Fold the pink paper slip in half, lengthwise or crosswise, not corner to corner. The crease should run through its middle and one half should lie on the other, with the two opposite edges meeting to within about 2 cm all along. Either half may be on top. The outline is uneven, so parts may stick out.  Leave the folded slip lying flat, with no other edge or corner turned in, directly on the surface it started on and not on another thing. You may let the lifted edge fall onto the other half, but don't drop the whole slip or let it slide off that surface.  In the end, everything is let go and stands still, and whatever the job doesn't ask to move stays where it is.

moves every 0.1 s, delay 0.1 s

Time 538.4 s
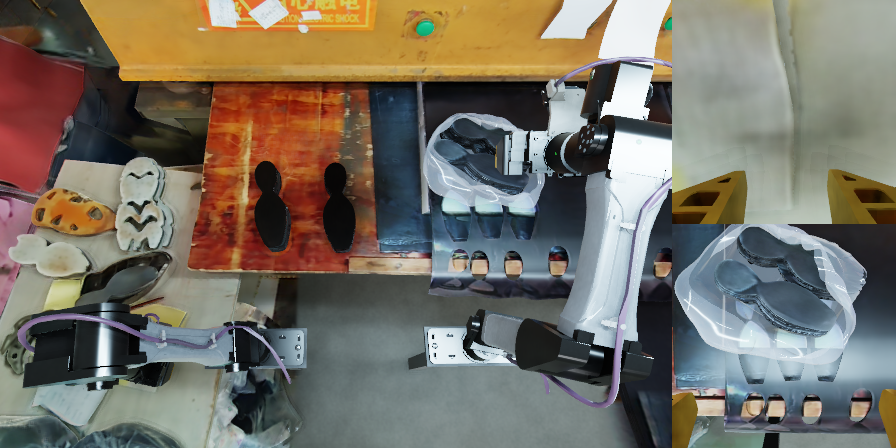C569 R581656339501588547600499499093 L391759261502600500597498476036

L499508502
L497507502
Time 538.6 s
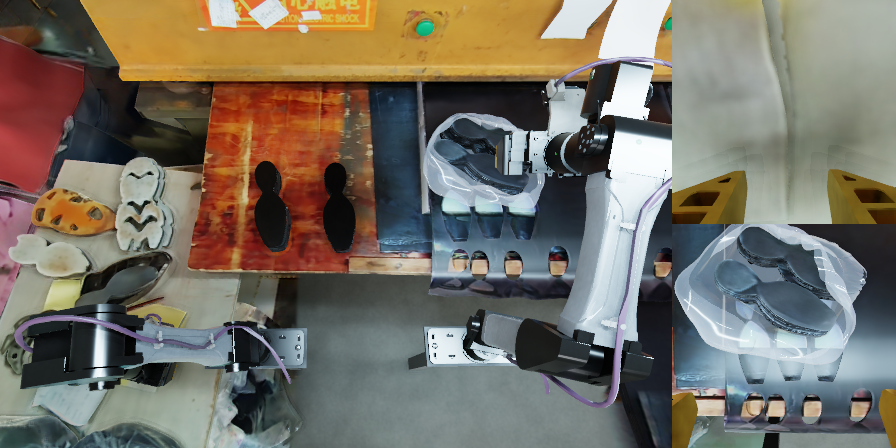C569 R581656339501588547600499499093 L392761261503600500597497476036

L497508501
L498509501
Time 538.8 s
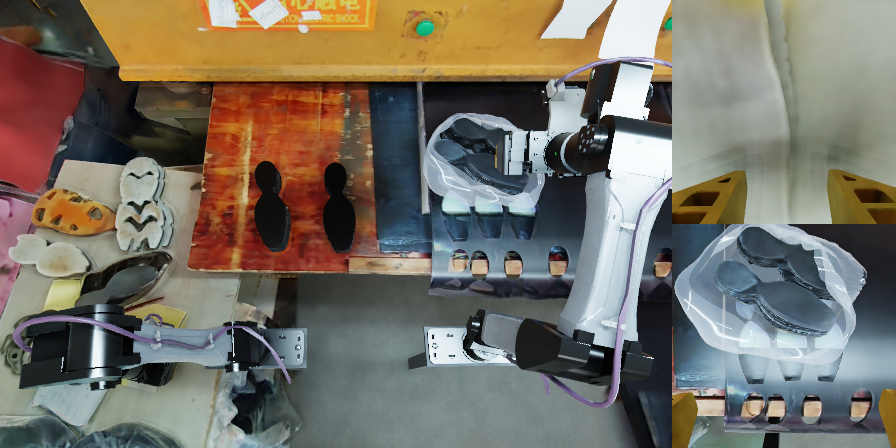C569 R581656339501588547600499499093 L392762261503600500597497476036

L498507501
L498503501
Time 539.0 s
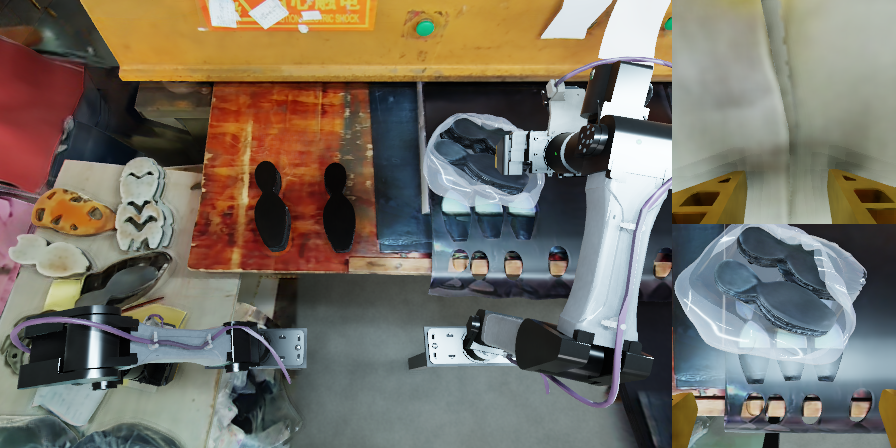C569 R581656339501588547600499499093 L392763261503600500597497476036

L498501501500500502464
L498500501501500502464
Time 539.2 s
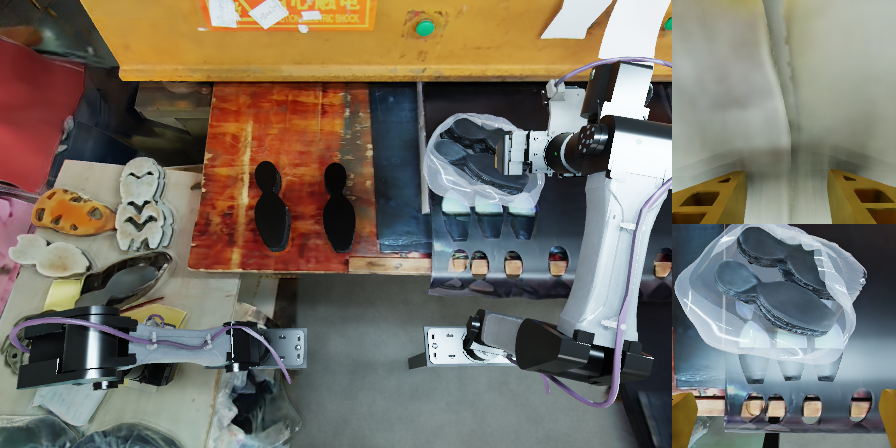C569 R581656339501588547600499499093 L392764261503600500597497476036

L499500501501500501486
L500500501500500501493
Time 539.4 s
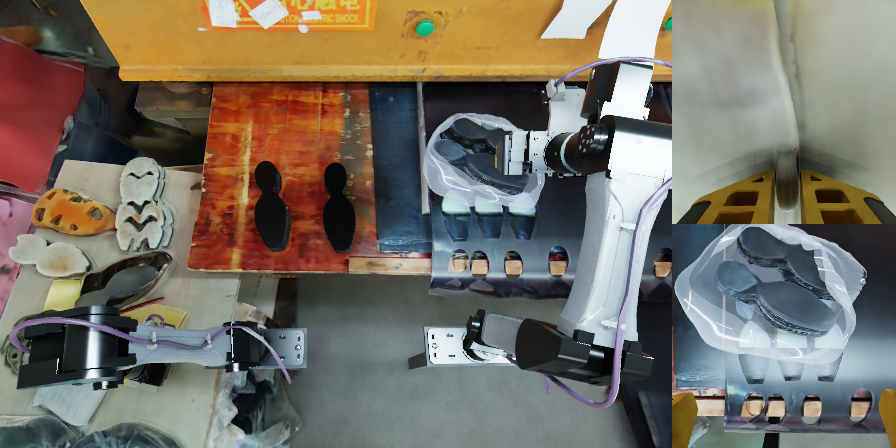C569 R581656339501588547600499499093 L391764261502600500597498476008

L501500500500500501493
L501500500500500500493
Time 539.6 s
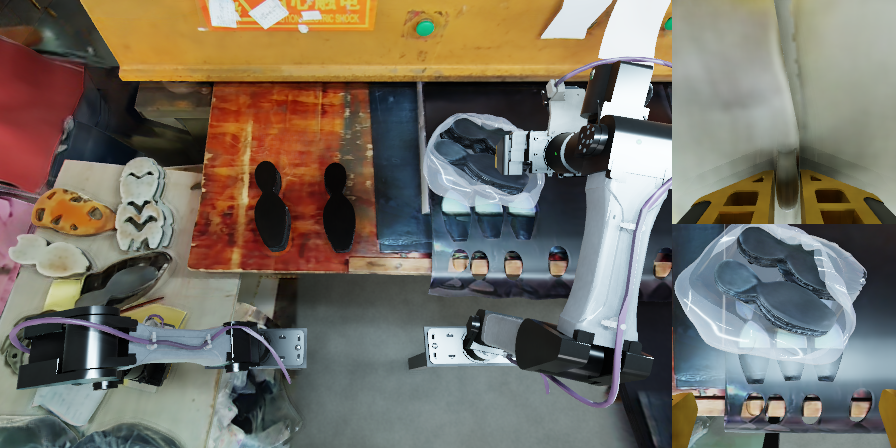C569 R581656339501588547600499499093 L391764261502600500597498476008

L503500501
L503500501
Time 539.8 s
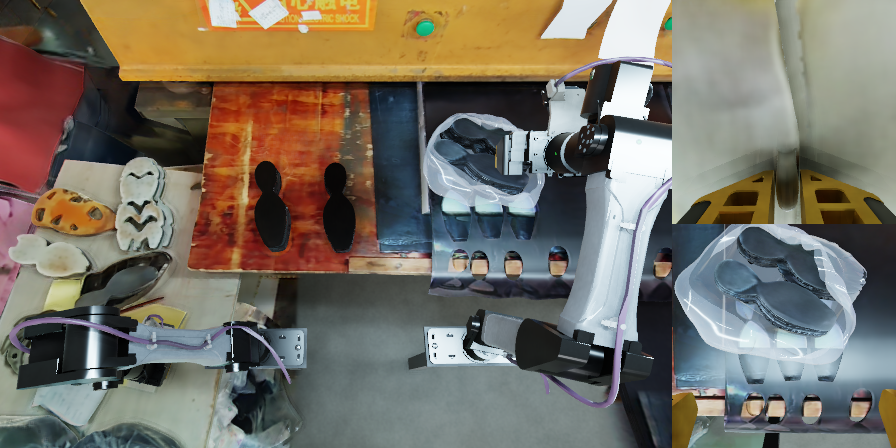C569 R581656339501588547600499499093 L390764261501600500597499476008

L504500501
L503500501
L503500501
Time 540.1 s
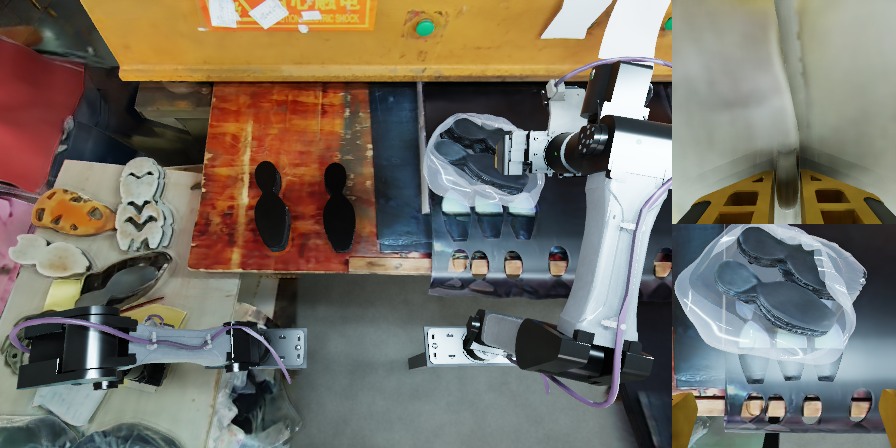C569 R581656339501588547600499499093 L391764261501600500597499476008

hold
hold
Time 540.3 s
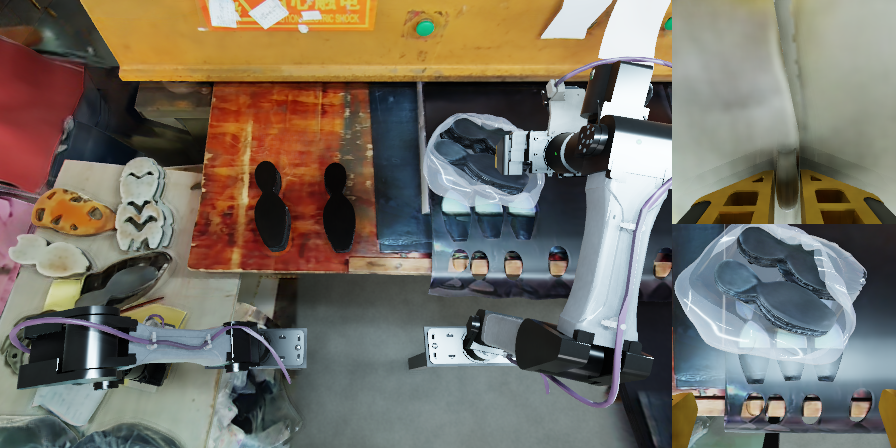C569 R581656339501588547600499499093 L391764261501600500597499476008

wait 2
L510491496499500493508
L520482492497499487500
L531476488496499481500
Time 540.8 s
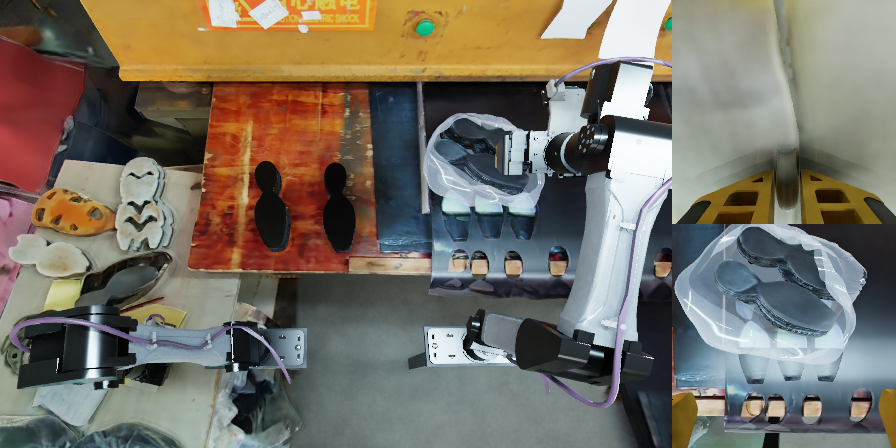C569 R581656339501588547600499499093 L393764261505600500597496476008

L533471483494498480500
L538471481494498478500
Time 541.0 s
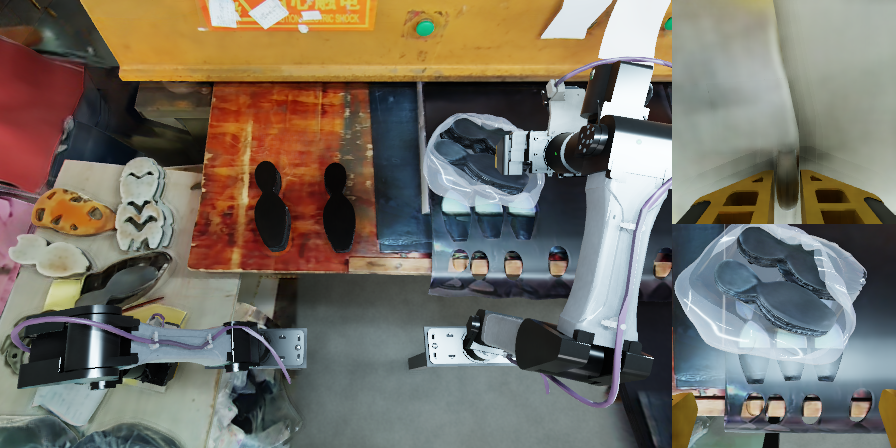C569 R581656339501588547600499499093 L397761260513599498596487476008

L544473478493498475500
L542470480493498473500
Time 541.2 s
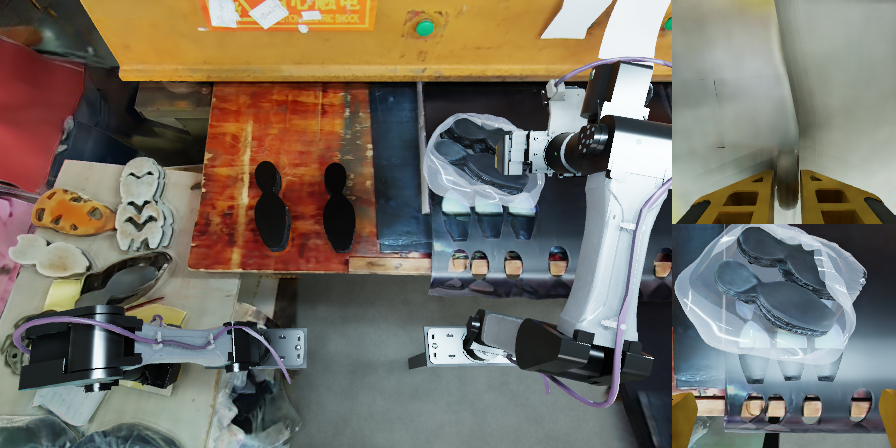C569 R581656339501588547600499499093 L402758258523597496595477478008

L536466483493499472500
L527465487493499471500
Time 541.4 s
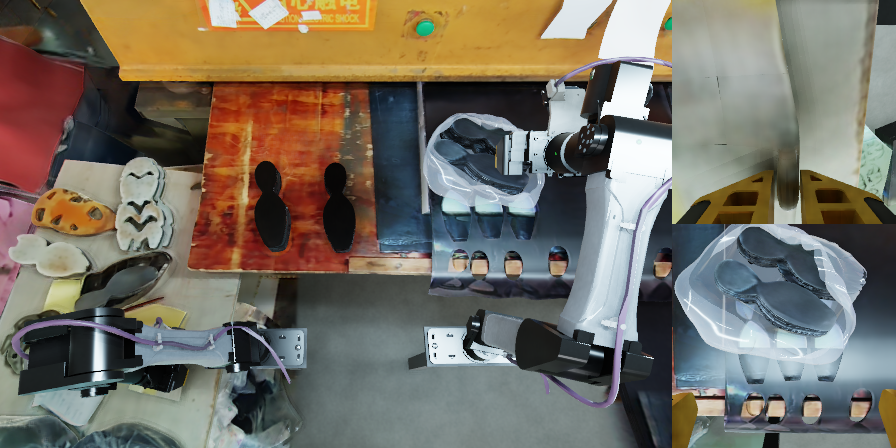C569 R581656339501588547600499499093 L407755256534594493592466479008

L524465490493499469500
L523468494494499466500
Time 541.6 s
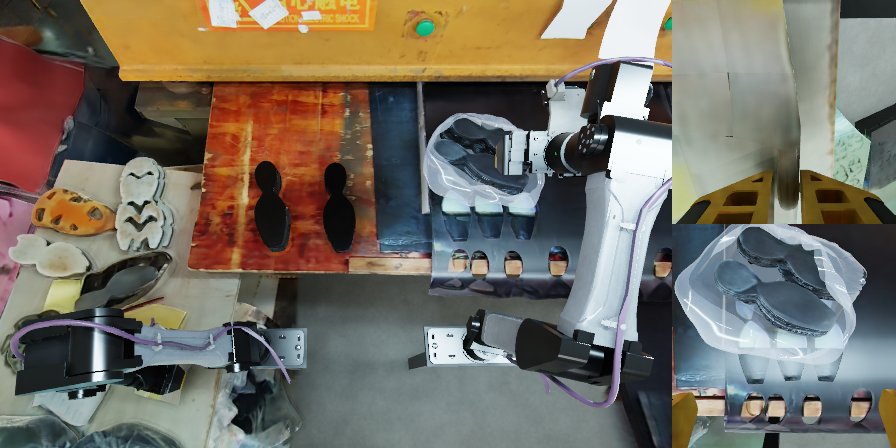C569 R581656339501588547600499499093 L408751254542590490588457481008

L523468497494500464500
L513470501494501464500
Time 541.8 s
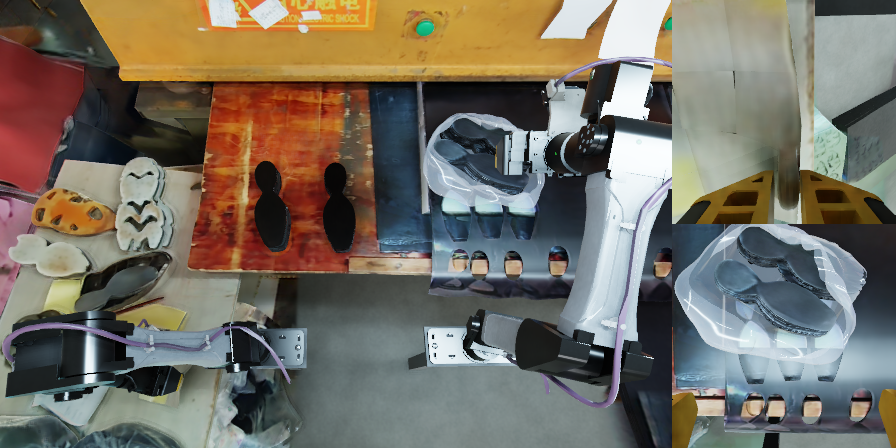C569 R581656339501588547600499499093 L408748253553584489582446484008

L504470503494501464500
L493478504495500470500
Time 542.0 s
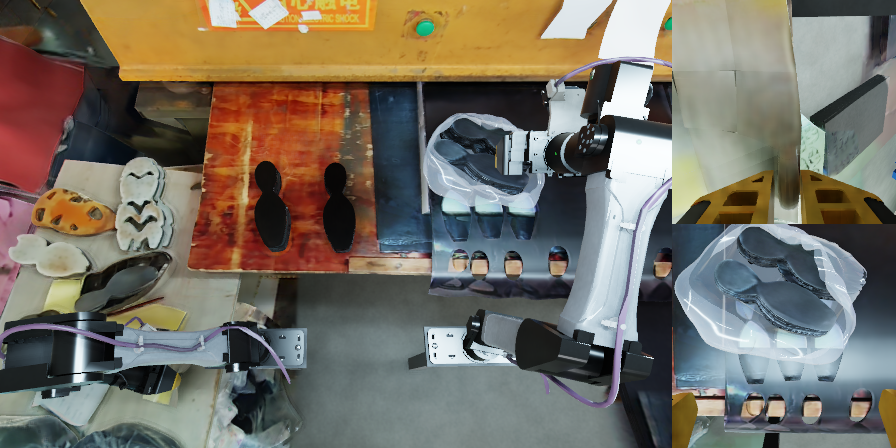C569 R581656339501588547600499499093 L407747254564576486575435485008

L487483505496500476500
L487491505498500481500
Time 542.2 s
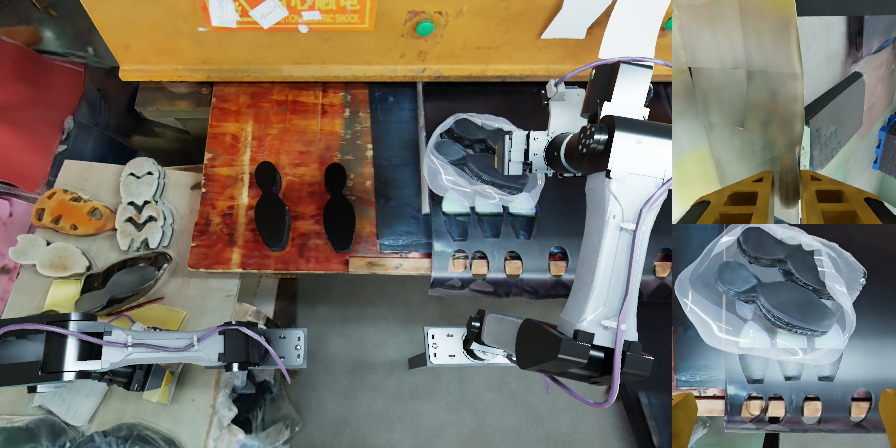C569 R581656339501588547600499499093 L402747255570569485568428487008

L486498506499500484500
L487506506501500490500
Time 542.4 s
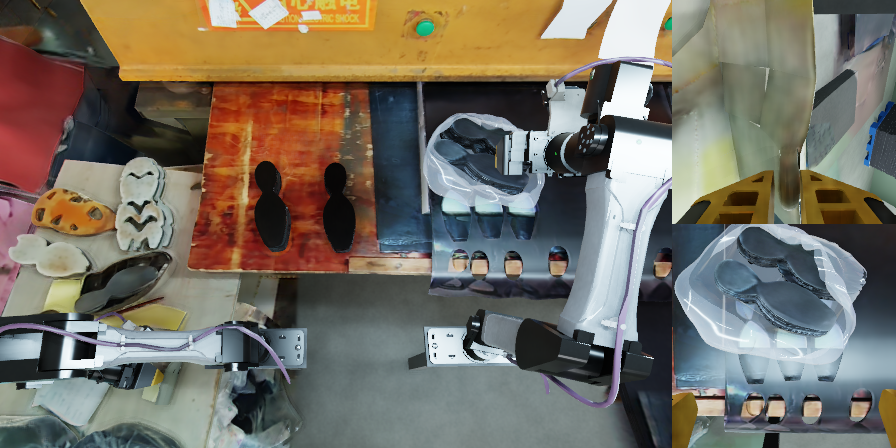C569 R581656339501588547600499499093 L397748255573567483566426488008

L487510507502500495500
L496503505502499495500
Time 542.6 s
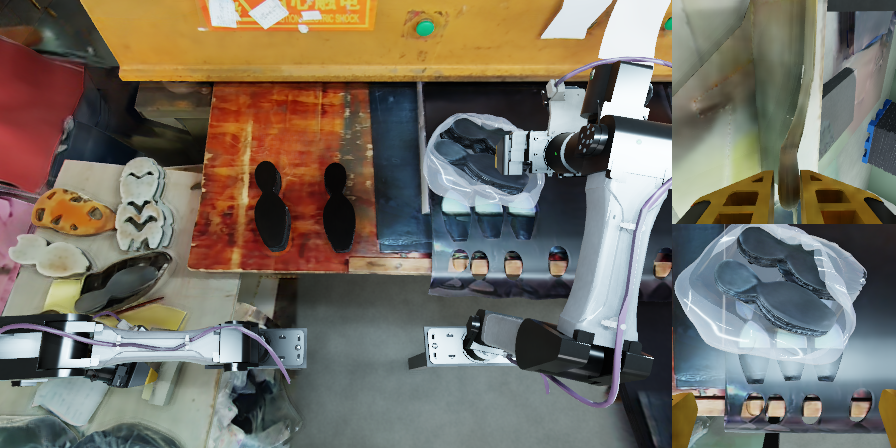C569 R581656339501588547600499499093 L393751256573566482565425488008

L494505506503499498500
L492507506504499500500
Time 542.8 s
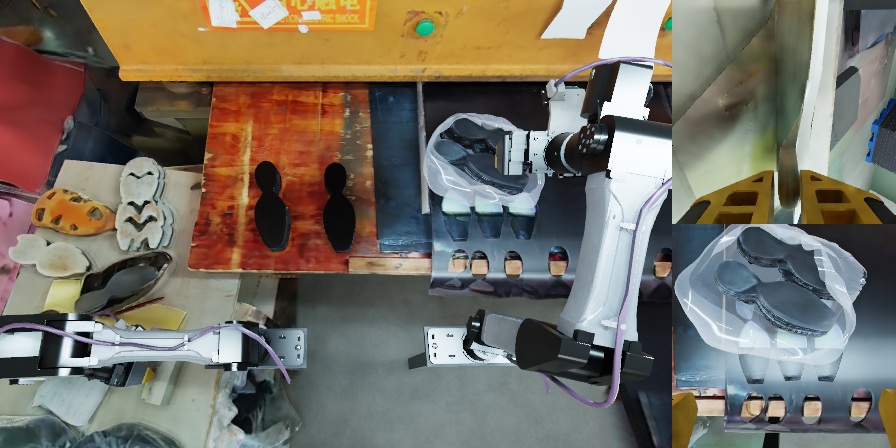C569 R581656339501588547600499499093 L391752256572567482566426488008

L489511507504499502500
L491510506504499502500
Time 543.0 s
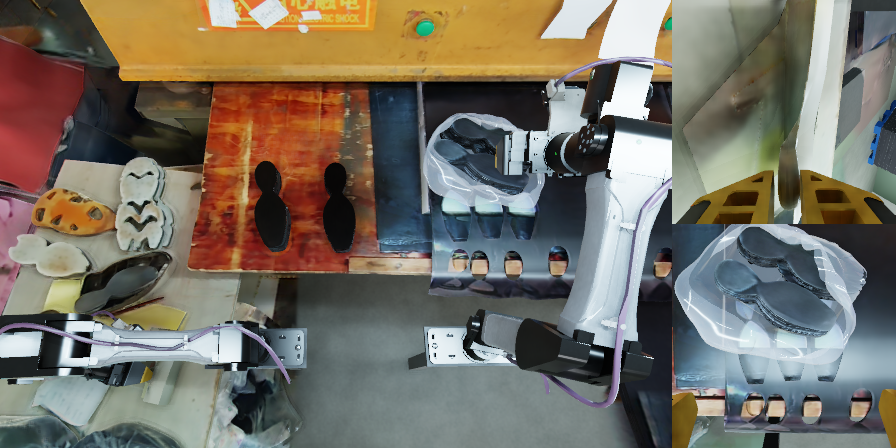C569 R581656339501588547600499499093 L389753257570569483568428488008

L491509506504500502500
L492508505504500501500
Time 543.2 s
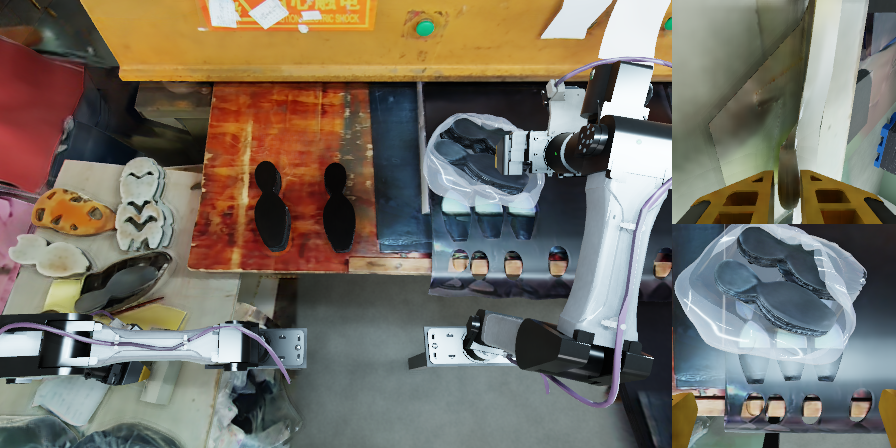C569 R581656339501588547600499499093 L387755257568571484570430487008

L491507505504500501500
L492507505504500501500
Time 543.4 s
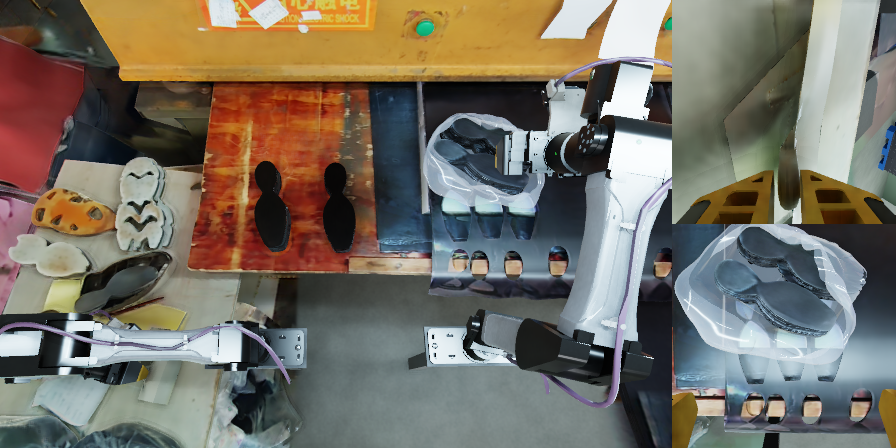C569 R581656339501588547600499499093 L385756258566573484572432487008

L494506505504501500500
L494507505504501500500
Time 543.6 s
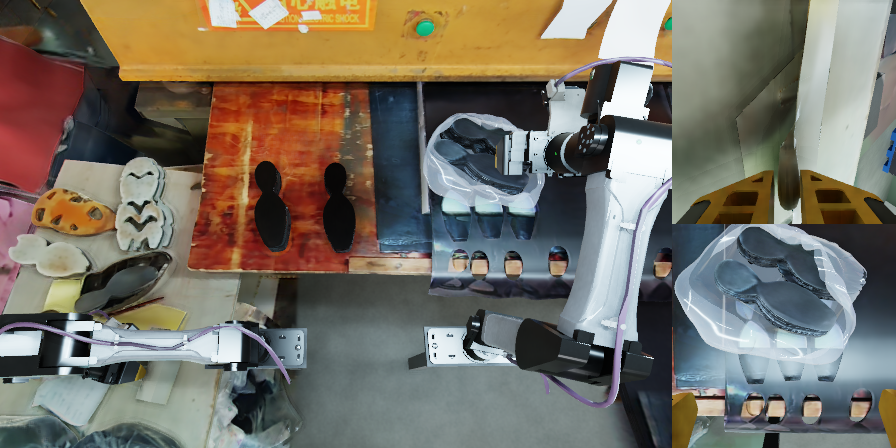C569 R581656339501588547600499499093 L383756258565575485574434487008

L494507505504501500500
L495506504504501499500
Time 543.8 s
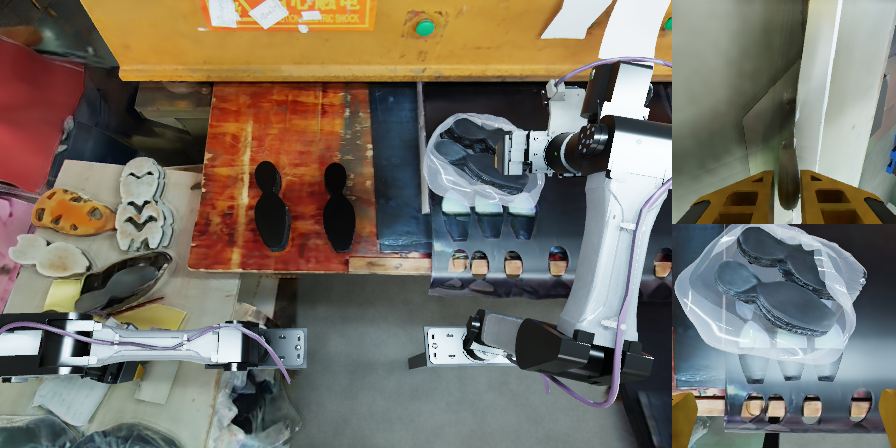C569 R581656339501588547600499499093 L382757258563576485575435487008

L498505503503501498500
L500504503503501498500
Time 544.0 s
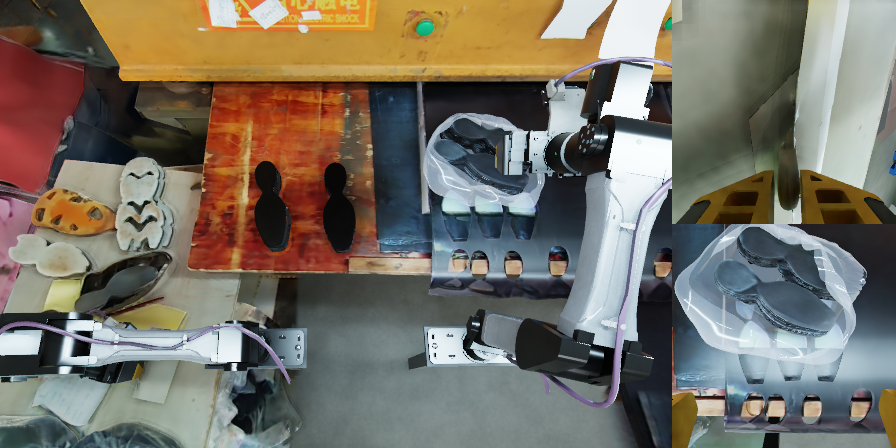C569 R581656339501588547600499499093 L381758259562577485576436487008

L502503503503501497500
L503502503503501497500
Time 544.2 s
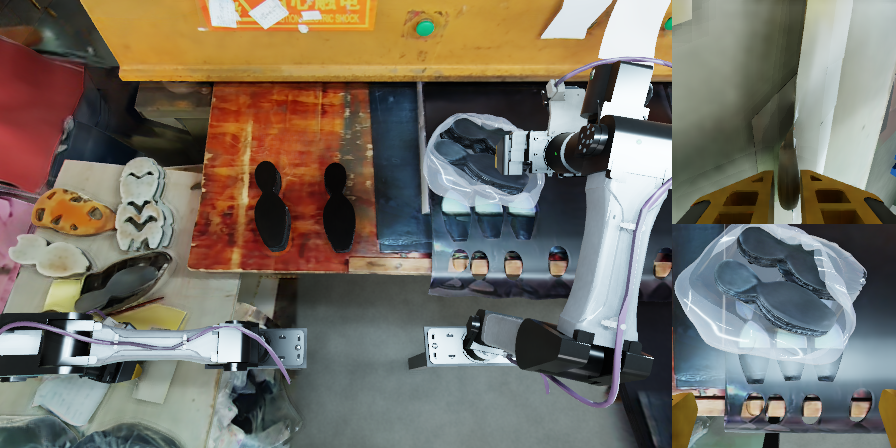C569 R581656339501588547600499499093 L381758259562577485576437487008

L504502503503501496500
L503502502503501496500
L503501502503501497500
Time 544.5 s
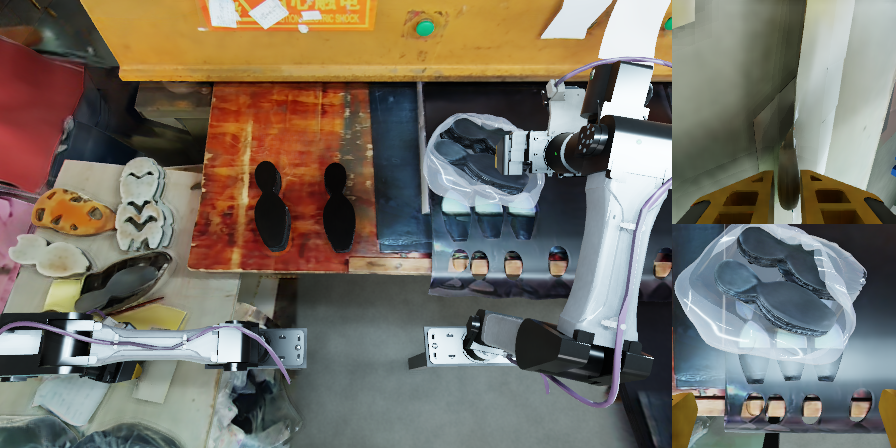C569 R581656339501588547600499499093 L380758259562577486576437487008

L504499502502501497500
L504497501502501497500
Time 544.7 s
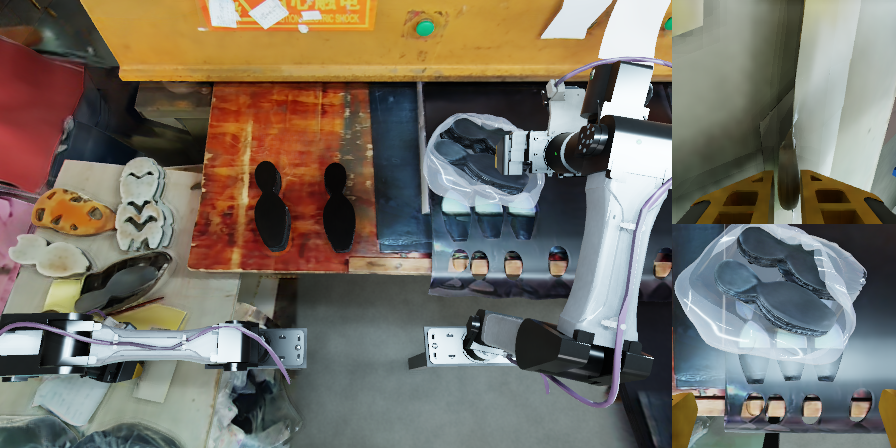C569 R581656339501588547600499499093 L380759259562577486576436486008

L504497500501501497500
L504497500
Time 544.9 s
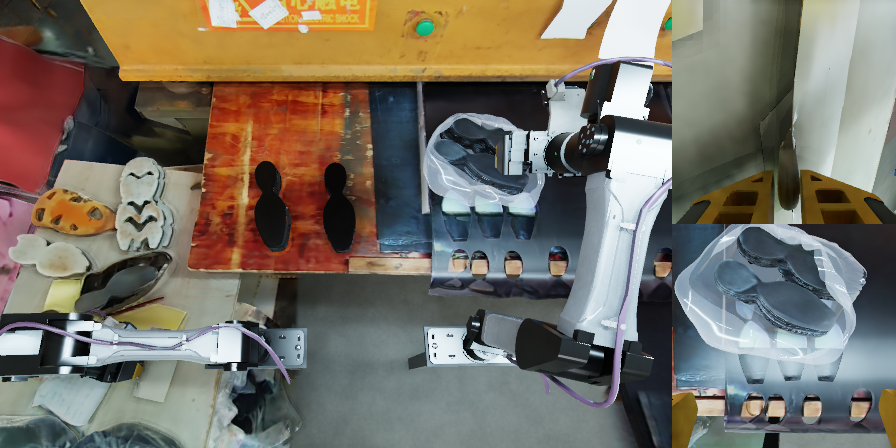C569 R581656339501588547600499499093 L380759259562577487576436485008

L504497500
L503498500
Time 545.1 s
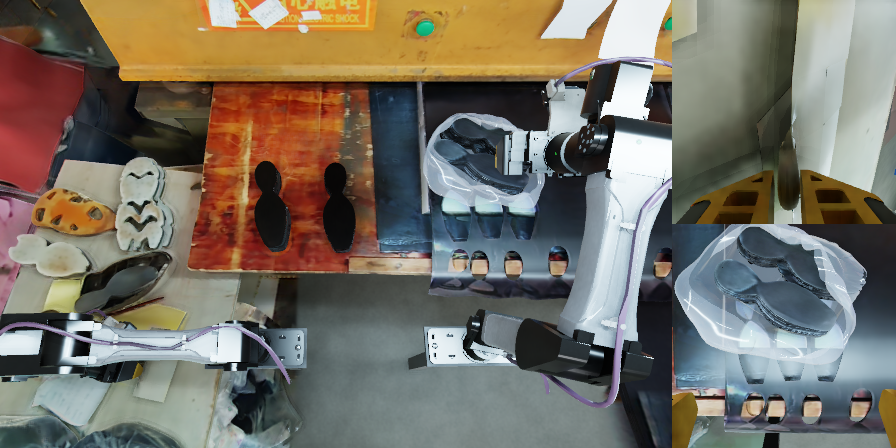C569 R581656339501588547600499499093 L381759259563577487575436484008

L502499500
hold
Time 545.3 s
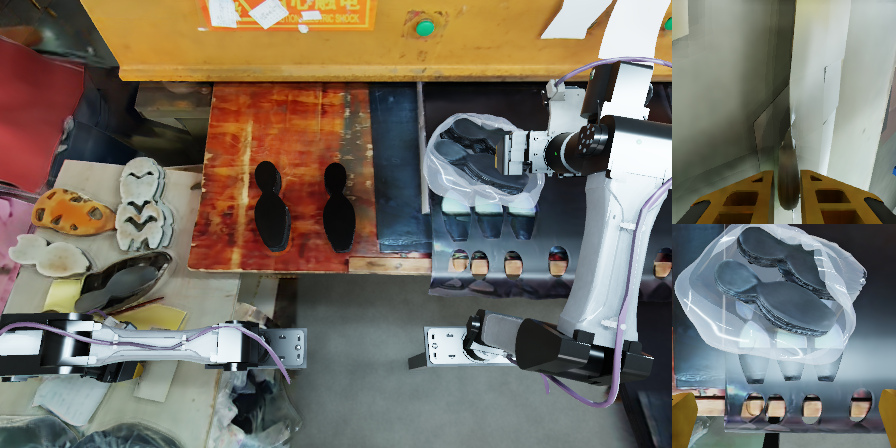C569 R581656339501588547600499499093 L381759259564576487574435484008

hold
hold
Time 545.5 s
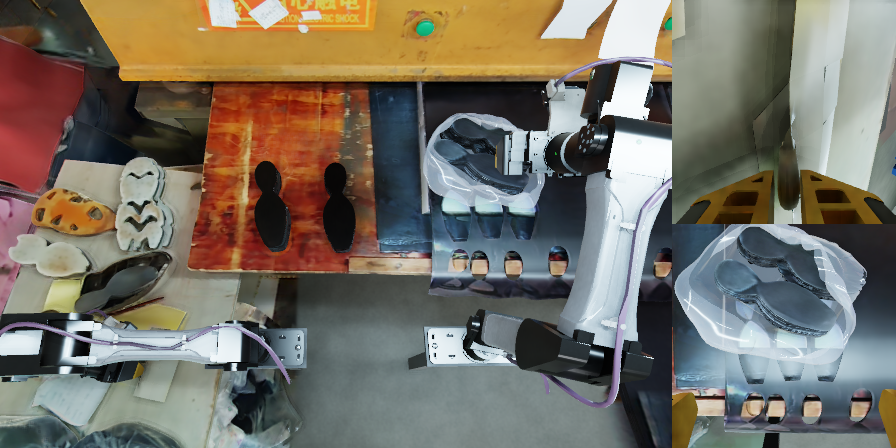C569 R581656339501588547600499499093 L381758259564576487574435484008

L500500500500500500516
L500500499500500500516
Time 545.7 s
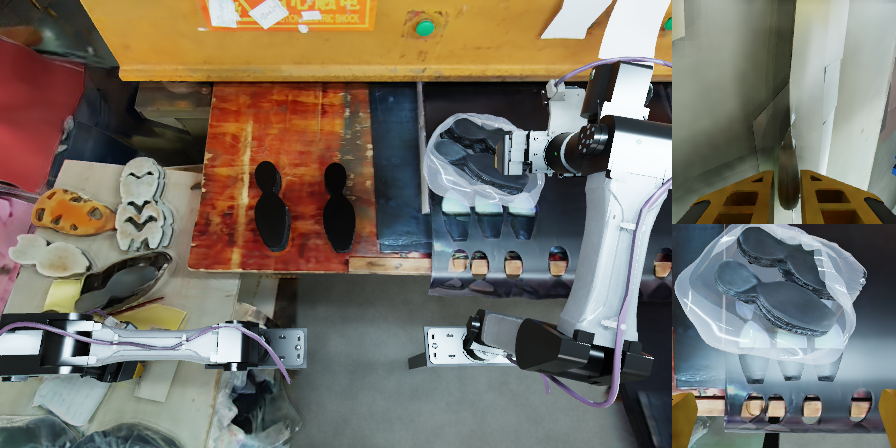C569 R581656339501588547600499499093 L381758259564576487574435484011

L500500499500500500509
hold
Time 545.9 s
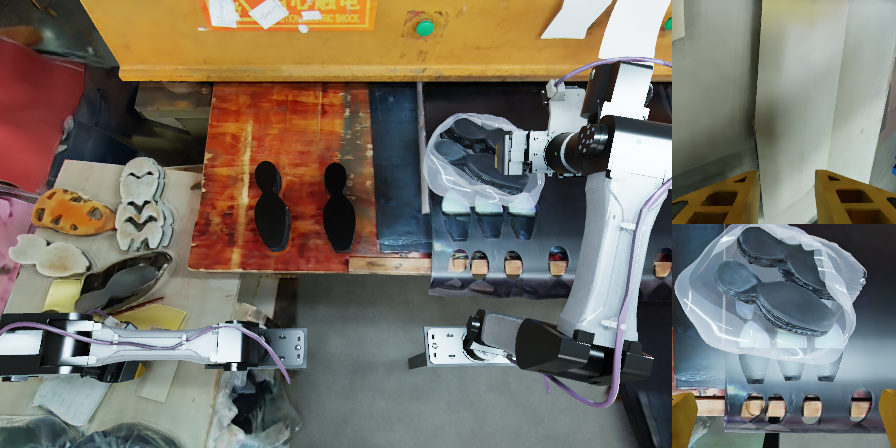C569 R581656339501588547600499499093 L381758259564576487574435484023

hold
hold
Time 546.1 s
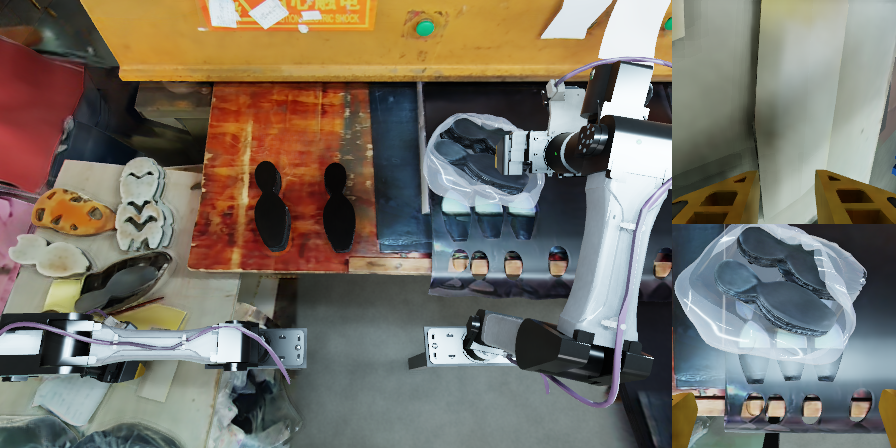C569 R581656339501588547600499499093 L381758259564576487574435484024

L496490500503499507510
L493480501506497513510
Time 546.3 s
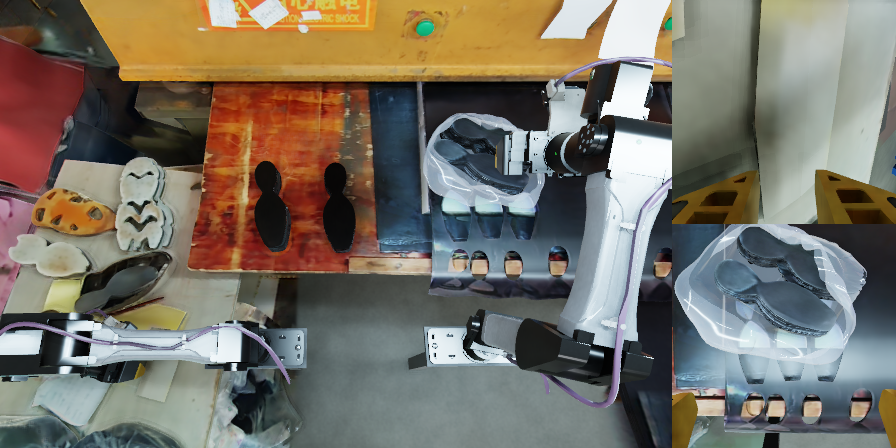C569 R581656339501588547600499499093 L381758259564576487574435484026

L492464501510496520522
L483450501512495528517
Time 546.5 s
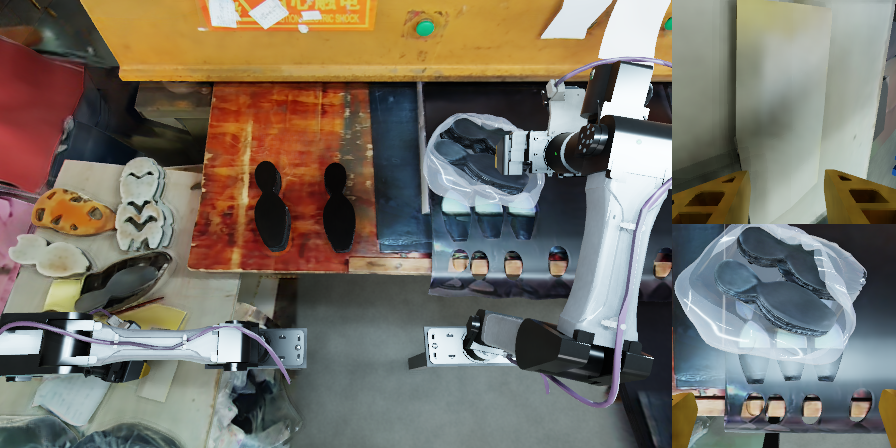C569 R581656339501588547600499499093 L385757260565575489573435482037

L479446498514494533518
L481450498515494533510
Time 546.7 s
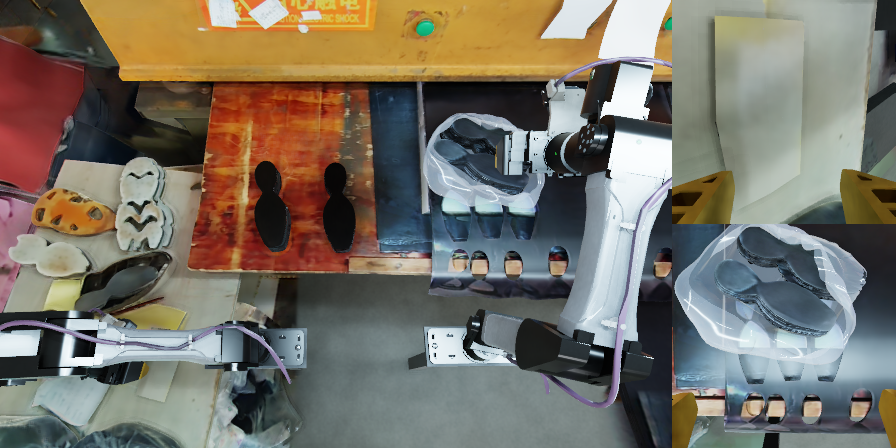C569 R581656339501588547600499499093 L384748260557582495580444481052

L485470499511496524505
L485487501507498517500
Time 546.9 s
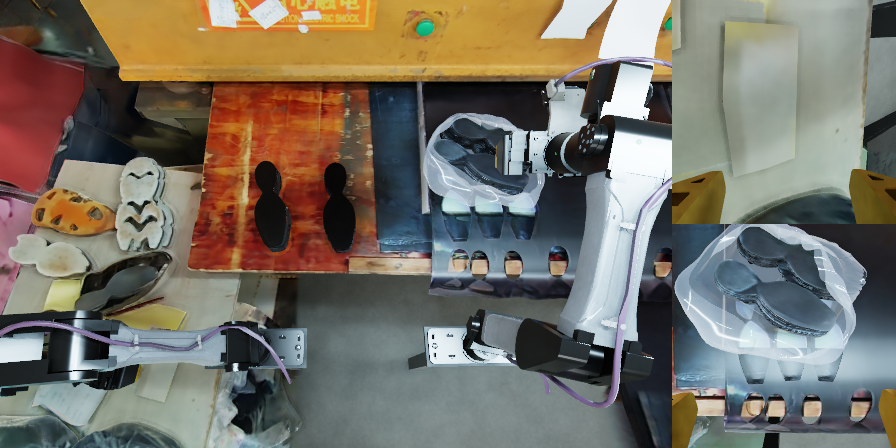C569 R581656339501588547600499499093 L384741260548588501586453481059

L484498502503499512500
L487500501502499510500
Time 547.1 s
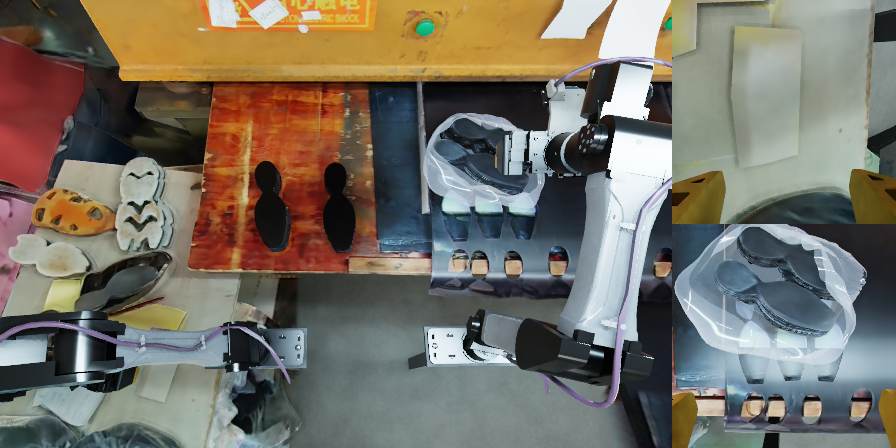C569 R581656339501588547600499499093 L383738260542591506589460480059

L488499500501499509500
L488499499501499509500
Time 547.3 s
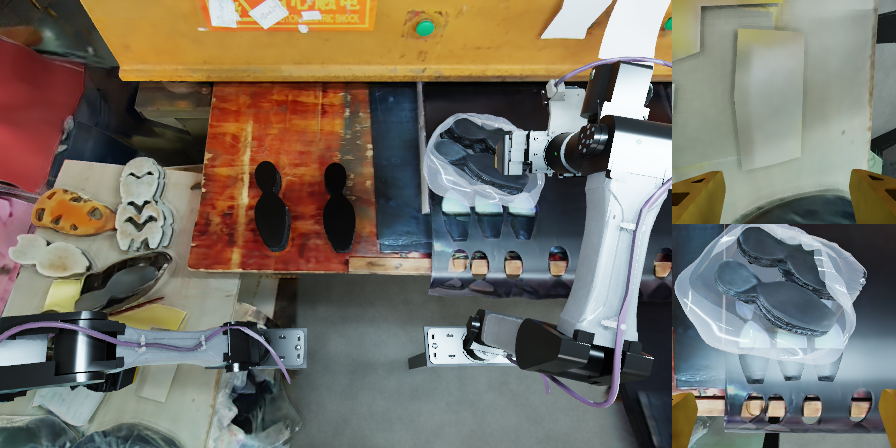C569 R581656339501588547600499499093 L383739260541591506590461479059

L489497499500499508500
L490496498500499507500
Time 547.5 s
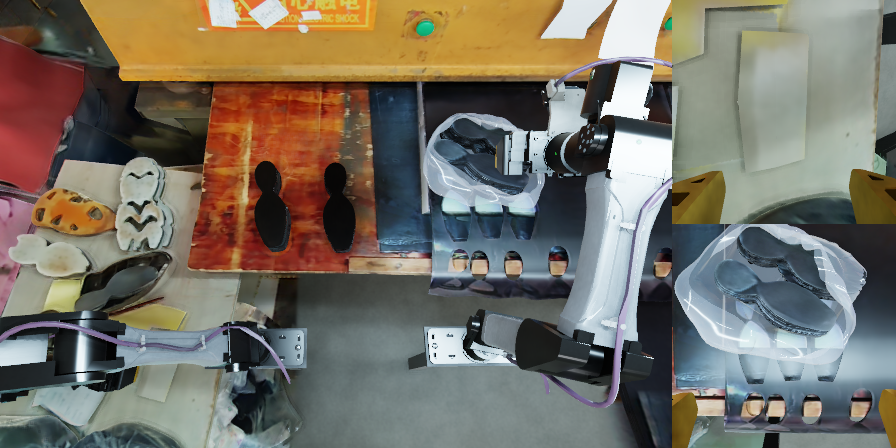C569 R581656339501588547600499499093 L382739260539592507590463479059

L493496498500499505500
L497498498
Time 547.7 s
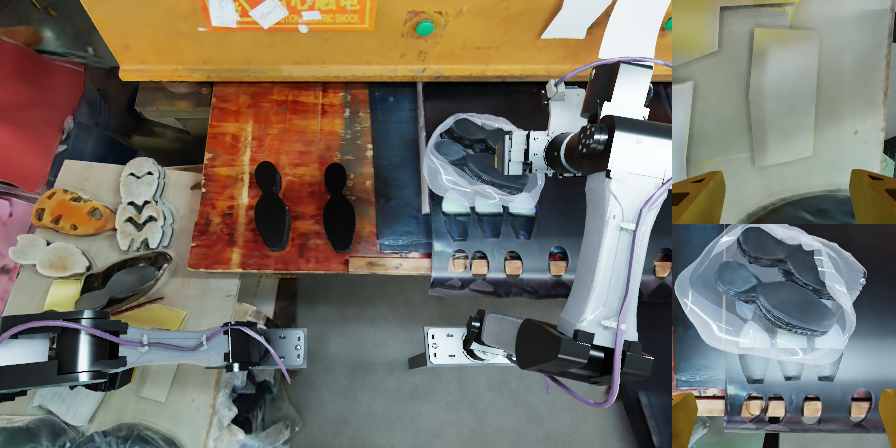C569 R581656339501588547600499499093 L380738260536593507592467479059

hold
hold
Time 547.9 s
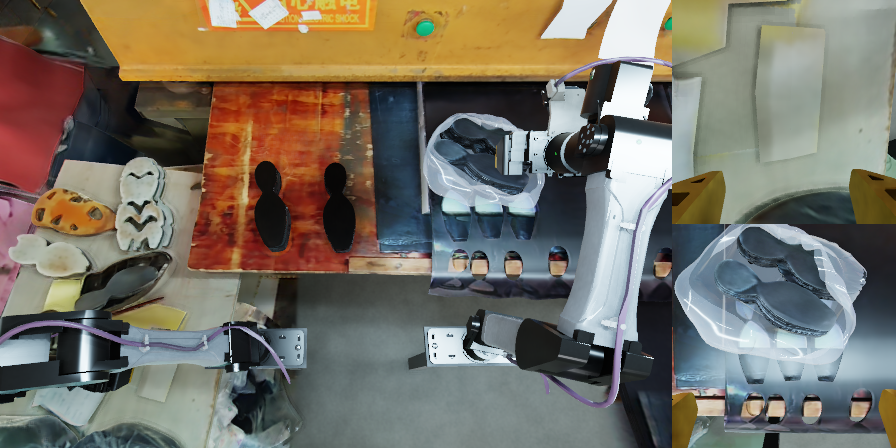C569 R581656339501588547600499499093 L380738260534594507593468480059

hold
hold
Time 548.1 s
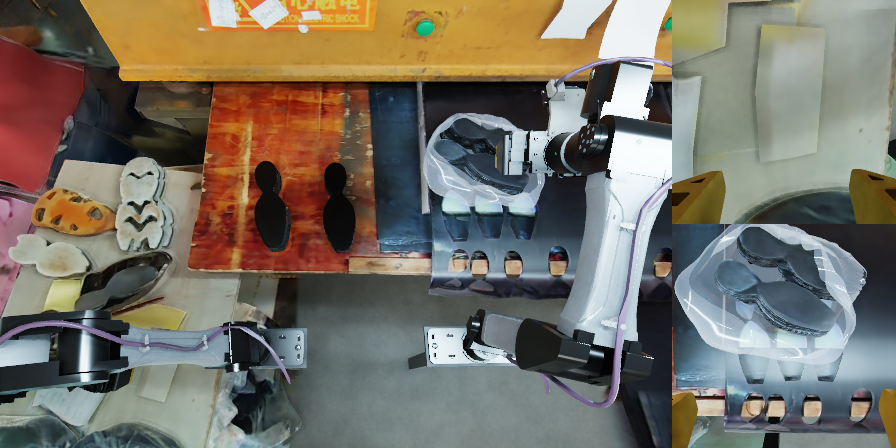C569 R581656339501588547600499499093 L380738260534594507593468480059

hold
hold
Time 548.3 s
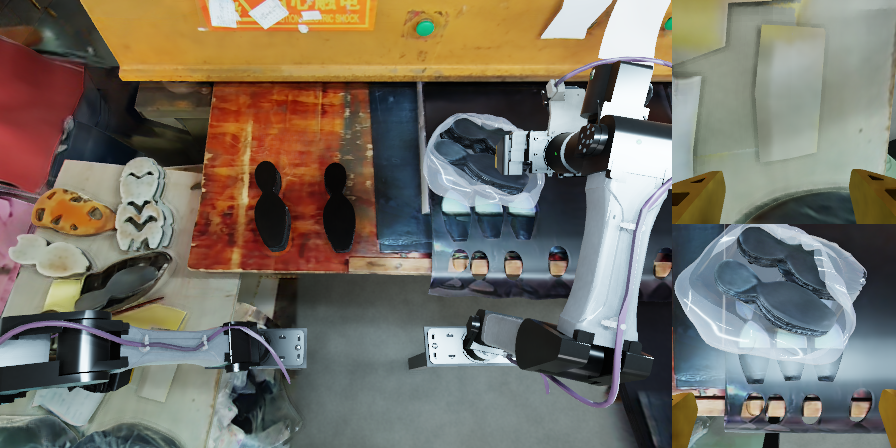C569 R581656339501588547600499499093 L380738260534594507593468480059

hold
hold
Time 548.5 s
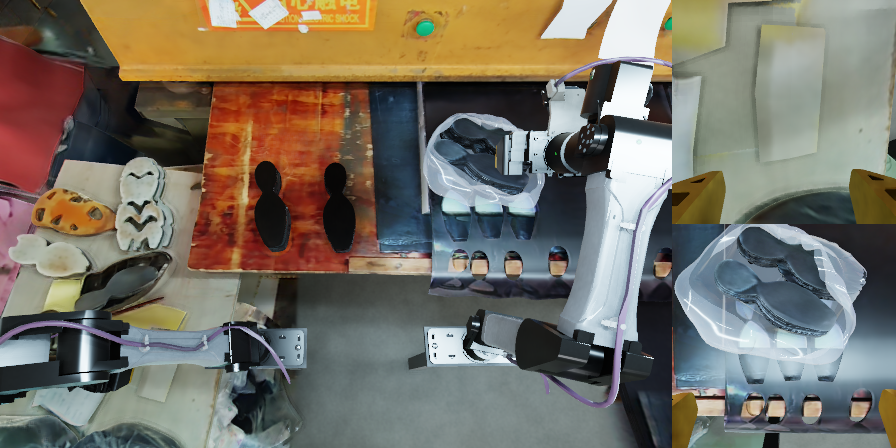C569 R581656339501588547600499499093 L380738260534594507593468480059

hold
hold
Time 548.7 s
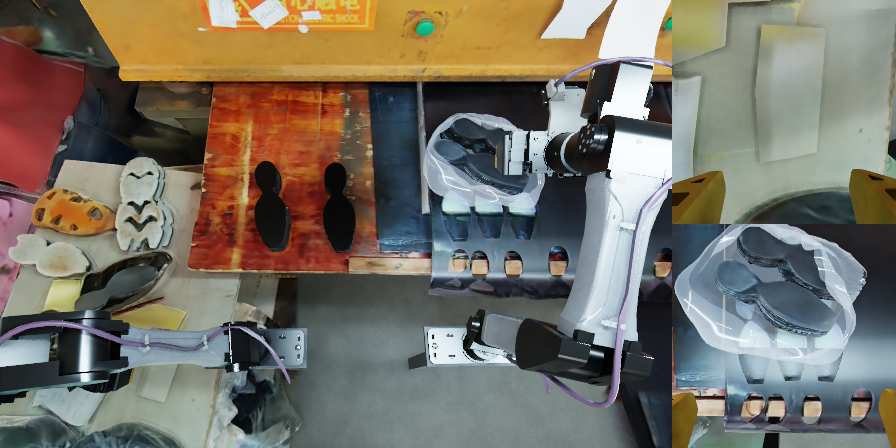C569 R581656339501588547600499499093 L380738260534594507593468480059

hold
hold
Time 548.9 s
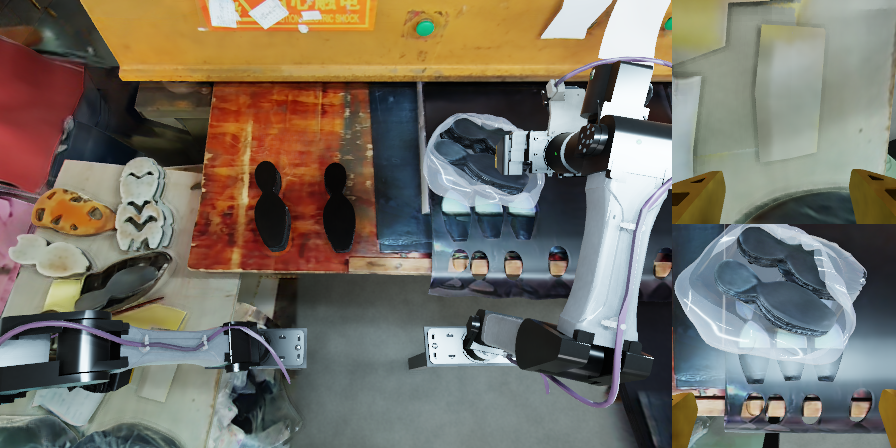C569 R581656339501588547600499499093 L380738260534594507593468480059

hold
hold
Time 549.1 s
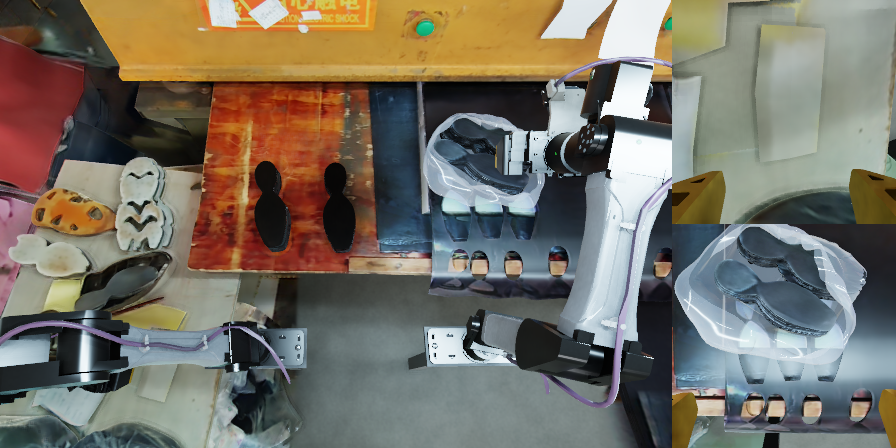C569 R581656339501588547600499499093 L380738260534594507593468480059

done
